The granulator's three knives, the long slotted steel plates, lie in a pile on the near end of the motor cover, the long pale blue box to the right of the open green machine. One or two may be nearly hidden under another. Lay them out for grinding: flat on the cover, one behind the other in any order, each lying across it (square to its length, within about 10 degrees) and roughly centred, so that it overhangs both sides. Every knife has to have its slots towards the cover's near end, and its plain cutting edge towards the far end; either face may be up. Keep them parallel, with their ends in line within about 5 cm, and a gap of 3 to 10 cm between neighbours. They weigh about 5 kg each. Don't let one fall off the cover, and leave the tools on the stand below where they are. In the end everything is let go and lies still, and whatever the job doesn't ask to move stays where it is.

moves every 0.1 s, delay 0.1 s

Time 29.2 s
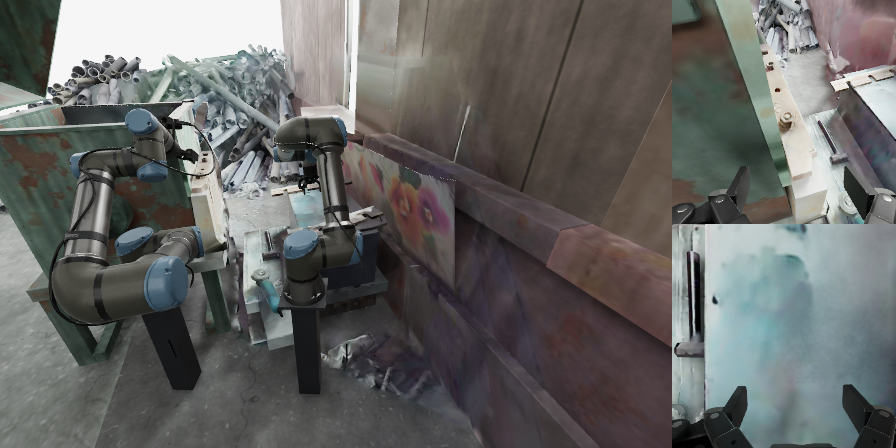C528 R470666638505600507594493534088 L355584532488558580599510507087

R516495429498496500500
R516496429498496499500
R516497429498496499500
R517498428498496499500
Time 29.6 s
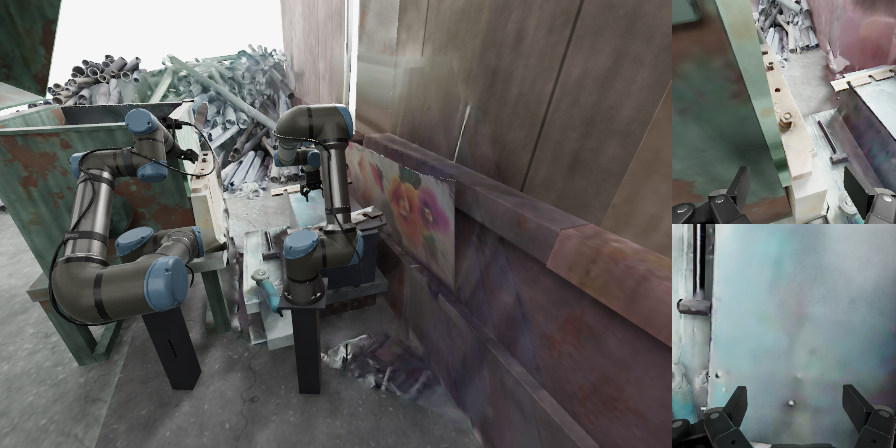C528 R476665608506600504592493539088 L355584532488558580599510507087

R517498429498496499500
R517499429498496499500
R516500429498496499500
R516501429499497499500
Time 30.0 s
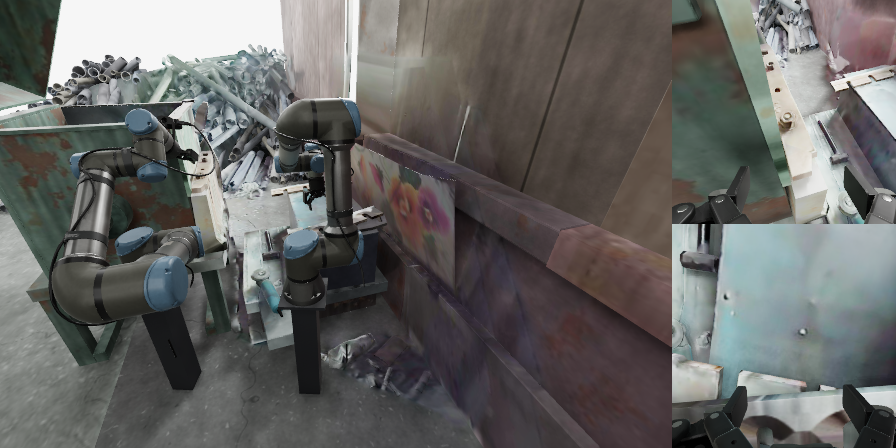C528 R482665585507600502590493543088 L355584532488558580599510507087

R516502429499497499500
R516503434
R514504439499497500500
R511503454
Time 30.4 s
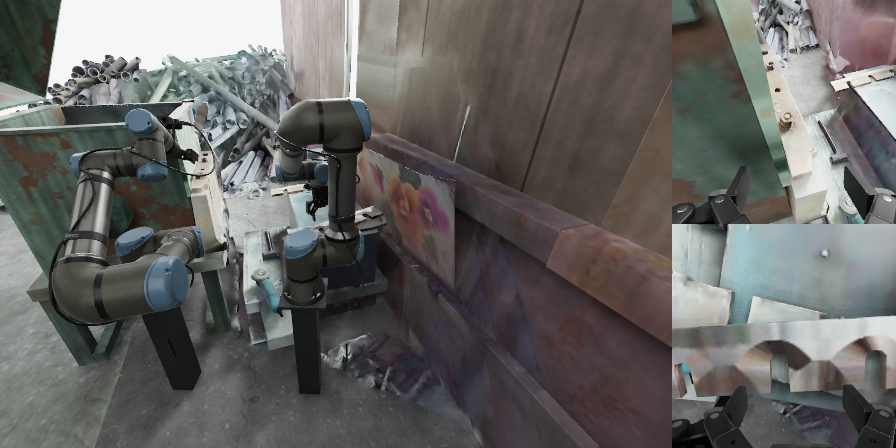C528 R487666560508600501588493546088 L355584532488558580599510507087

R508503465
R503502483
R501501492
hold
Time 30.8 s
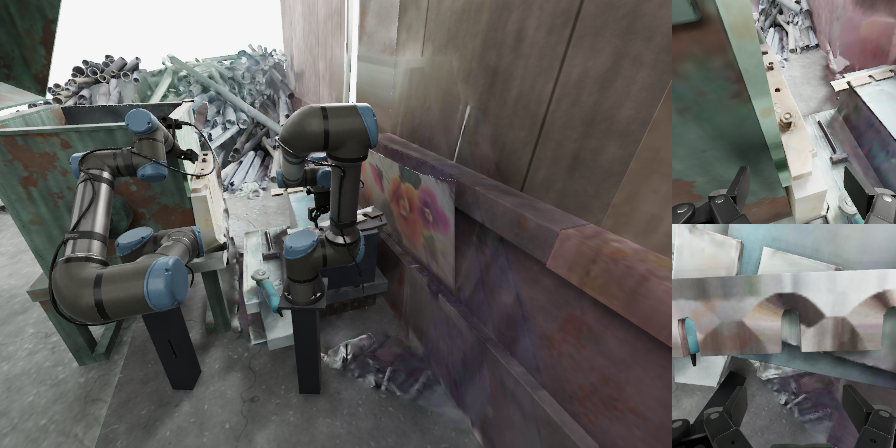C528 R489667552508600501588493547088 L355584532488558580599510507087

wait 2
R499511502
R498523503
R498533503
R498533501
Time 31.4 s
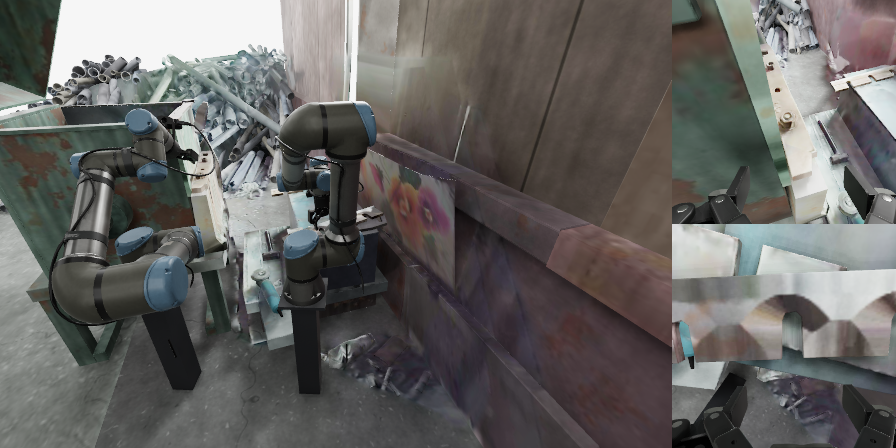C528 R489673552507600501588493547088 L355584532488558580599510507087

R499527500
R499521500
R500515500
R500512500
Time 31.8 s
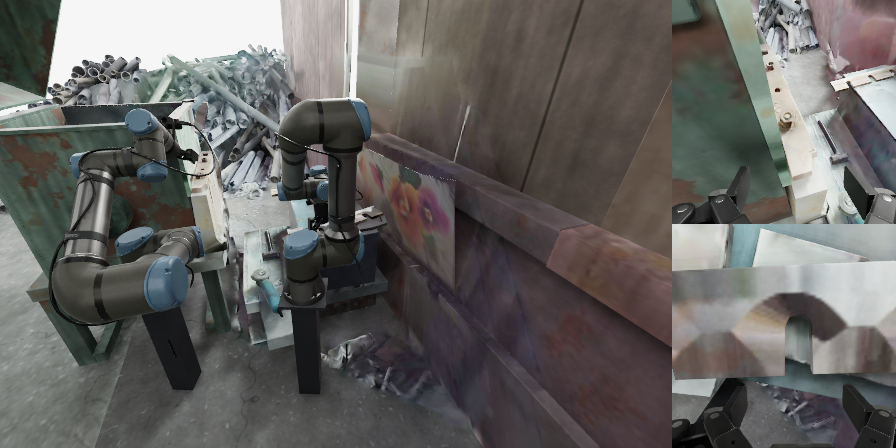C528 R489681553508600501588493547088 L355584532488558580599510507087

R499508501
R498505503
R498503504
R497501505
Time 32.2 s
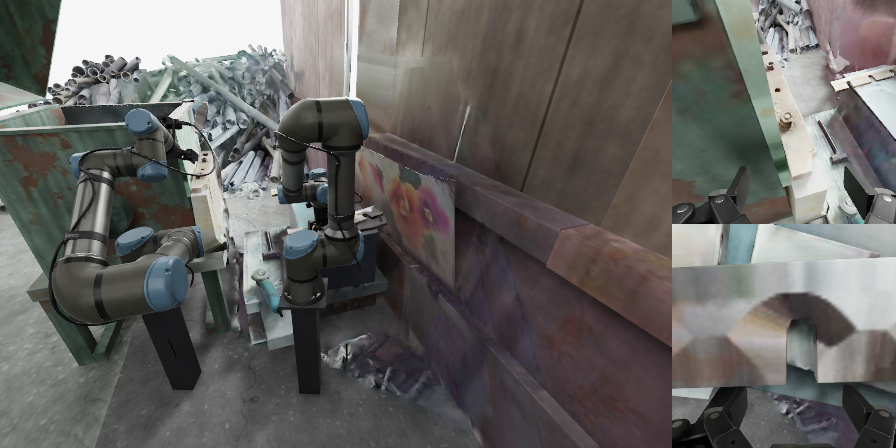C528 R488684553508600501588493547088 L355584532488558580599510507087

R496500506
R495499506500501500500
R495499507500502500500
R494499507500503500500
